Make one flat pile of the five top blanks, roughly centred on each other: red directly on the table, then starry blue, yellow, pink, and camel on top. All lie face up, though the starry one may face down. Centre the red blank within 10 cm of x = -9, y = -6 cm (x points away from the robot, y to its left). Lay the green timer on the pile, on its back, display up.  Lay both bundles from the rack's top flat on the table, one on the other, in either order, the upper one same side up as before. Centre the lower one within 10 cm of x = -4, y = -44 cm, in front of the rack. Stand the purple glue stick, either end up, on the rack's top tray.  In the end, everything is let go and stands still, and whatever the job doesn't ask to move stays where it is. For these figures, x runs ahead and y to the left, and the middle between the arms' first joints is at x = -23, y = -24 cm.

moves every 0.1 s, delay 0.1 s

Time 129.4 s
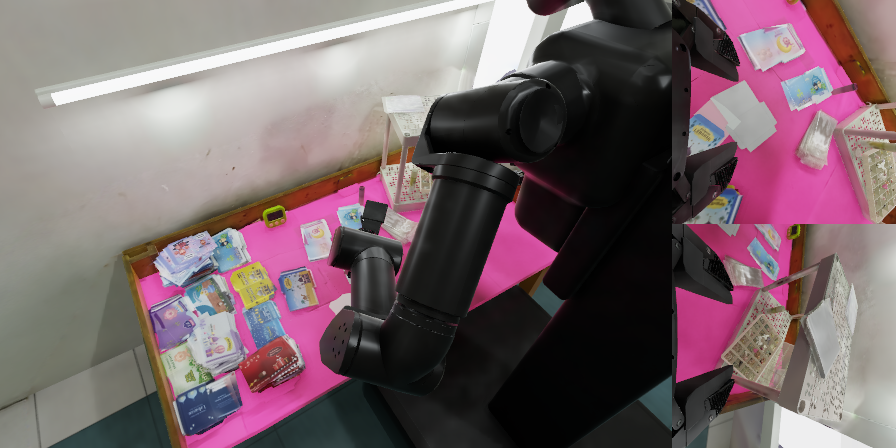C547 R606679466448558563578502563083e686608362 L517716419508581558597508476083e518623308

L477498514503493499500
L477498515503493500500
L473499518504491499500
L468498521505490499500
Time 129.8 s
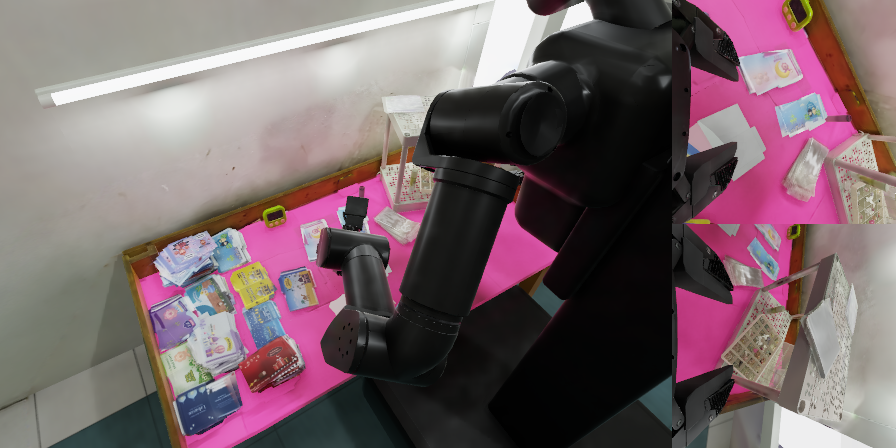C547 R606679466448558563578502563083e686608362 L507716425502578562599507487083e520627312

L477499514503493500500
L478498514503493500500
L473498518505491499500
L467498521505490499500
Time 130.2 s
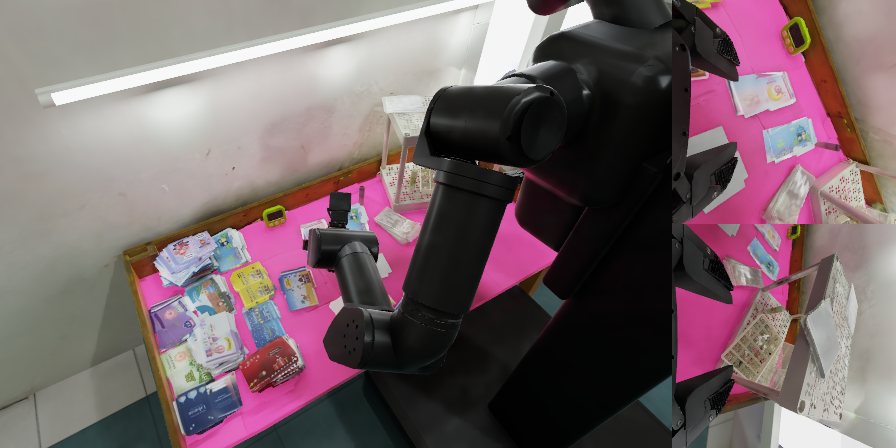C547 R606679466448558563578502563083e686608362 L497716432495575566600507499083e522630317

L477499514503493499500
L478498515504493499500
L473499518504491499500
L468498521504490500500
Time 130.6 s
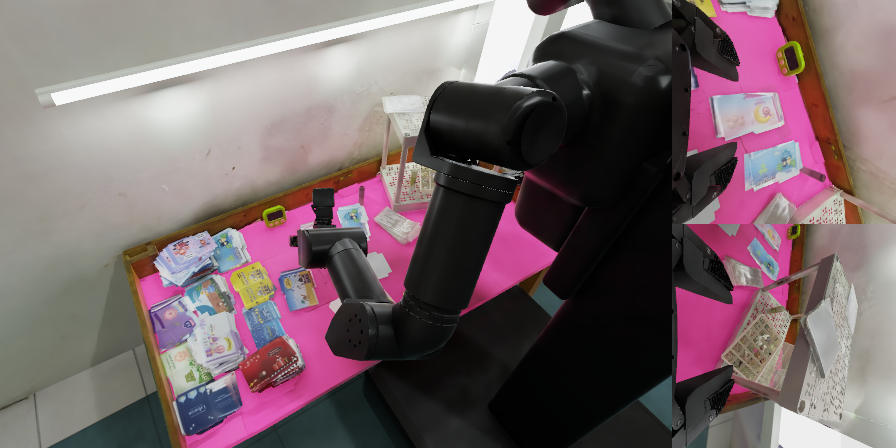C547 R606679466448558563578502563083e686608362 L486716439488571569599505511083e523634323

L478497515504494500500
L478497514504494499500
L472499517504491499500
L469497521505490499500
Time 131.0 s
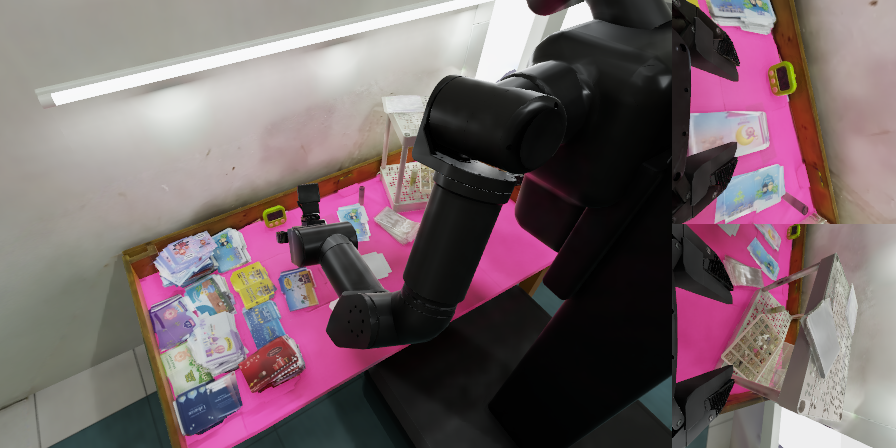C547 R606679466448558563578502563083e686608362 L476716445481568571597504523083e523636330

L479498515503493499500
L481498511502494499500
L482498511503495499500
L483498511503495500500
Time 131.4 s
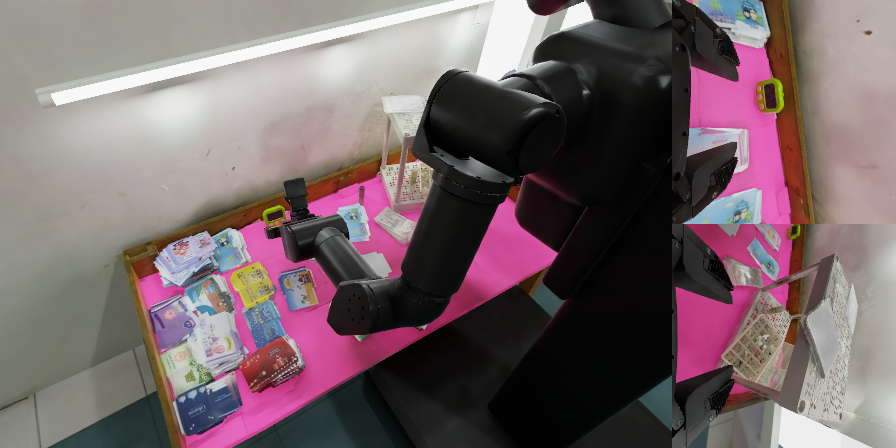C547 R606679466448558563578502563083e686608362 L467715451474565572595502532083e523638338

L487499509502496500500
L490499507502497499500
L491498505502497500500
L492498504
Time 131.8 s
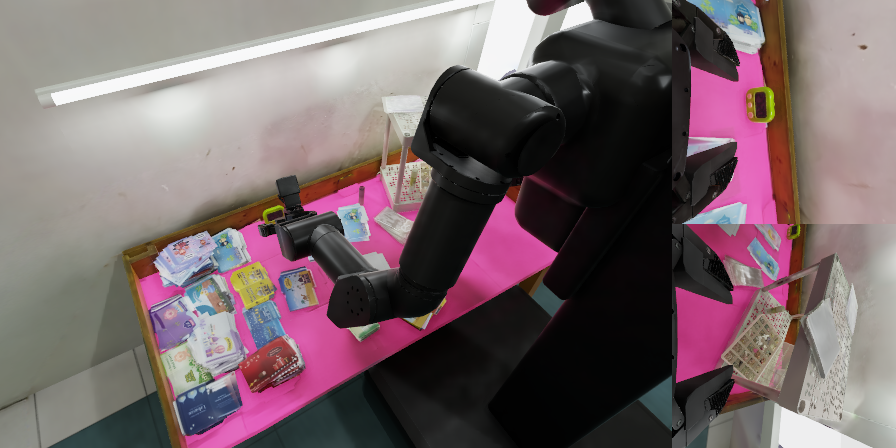C547 R606679466448558563578502563083e686608362 L462715454470562572593501538083e522639343

L494499504501498499500e492498503
L493499505e492498503
L493499504501498500500
L494499503
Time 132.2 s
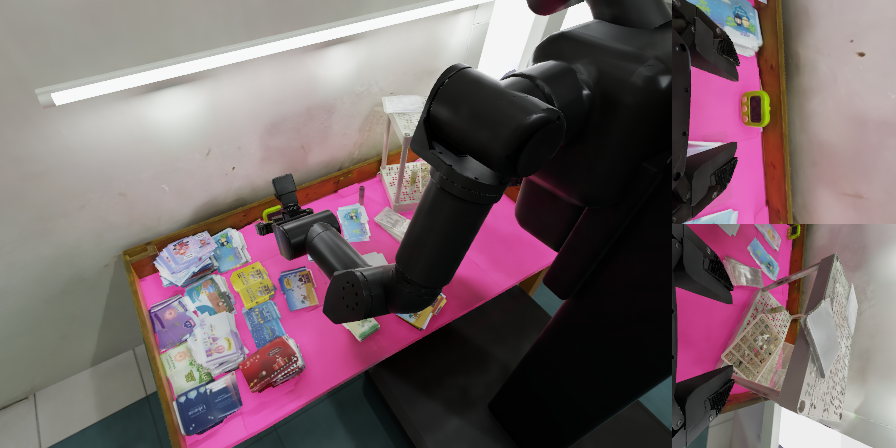C547 R606679466448558563578502563083e686608362 L459715456468562572591500540083e521638344

L498500501
hold
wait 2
L495504508500497500500
L493509514500495500500
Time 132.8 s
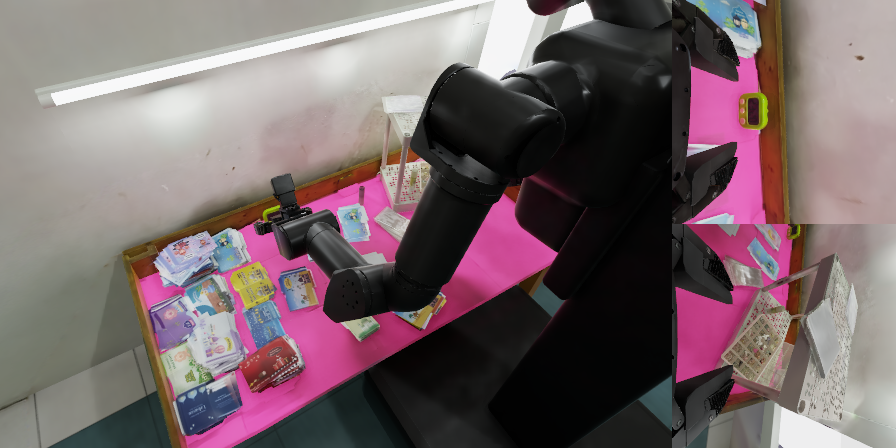C547 R606679466448558563578502563083e686608362 L458716457466562571590500543083e521639347

L495508515500496500500
L495507512
L495507509
L496506508e490496509
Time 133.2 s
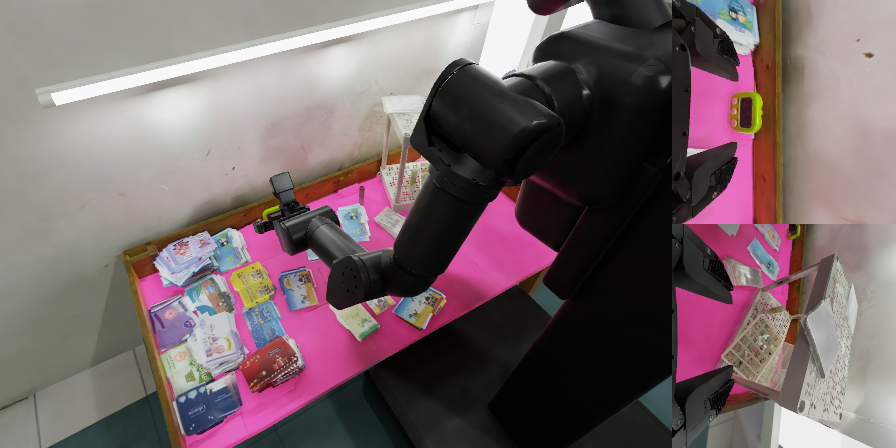C547 R606679466448558563578502563083e686608362 L456719461464562570589500546083e521639353

L498505507e490496506
L496504505
L496504504
L498502503
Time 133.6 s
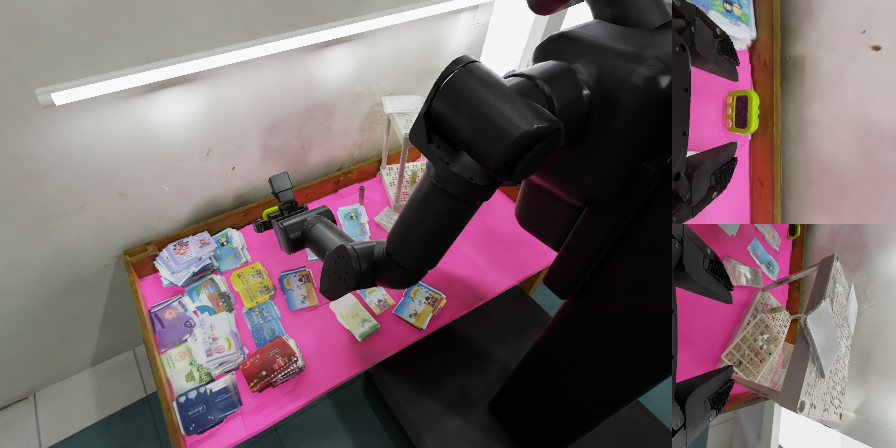C547 R606679466448558563578502563083e686608362 L454721464464562570589500546083e518638357

L499502504
L499503504
L499502503
Le495498500
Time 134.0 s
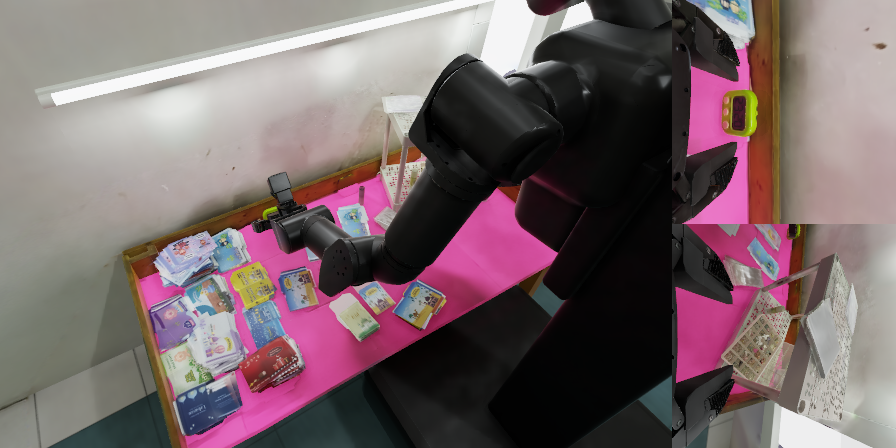C547 R606679466448558563578502563083e686608362 L454722465464562570589500546083e517637359

Le495498498
hold
hold
hold
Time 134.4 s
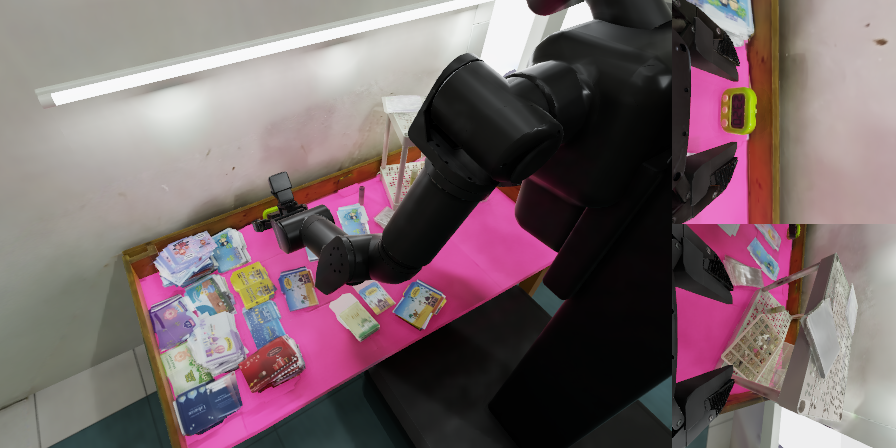C547 R606679466448558563578502563083e686608362 L454722466464562570589499546083e516637359

hold
hold
hold
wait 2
L500500499500500500473
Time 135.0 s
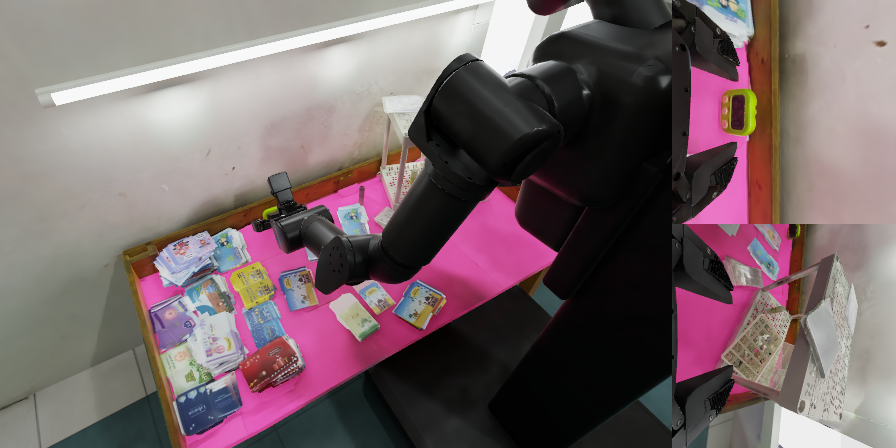C547 R606679466448558563578502563083e686608362 L454722466464562570589500546083e516637359

L500500499500499500473
L500499499500500500476
L501499500500500500488
L500492500500500500490
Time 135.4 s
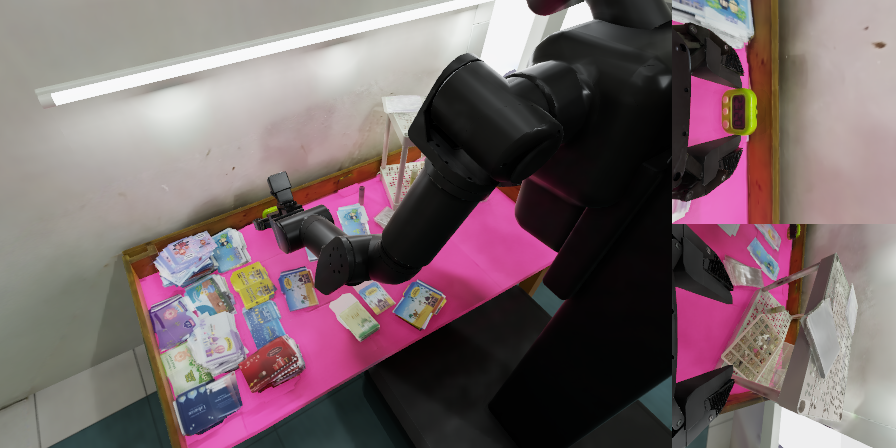C547 R606679466448558563578502563083e686608362 L454722465464562570589500546066e516637358

L500485500500500500490
L499488500501500501490
L499496499
L500501499e496498498
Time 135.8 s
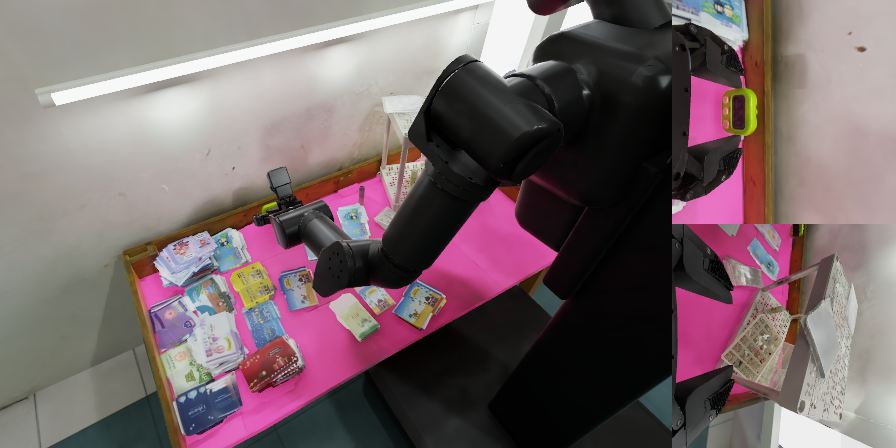C547 R606679466448558563578502563083e686608362 L454718465464561570589500546066e516637356

hold
hold
hold
hold
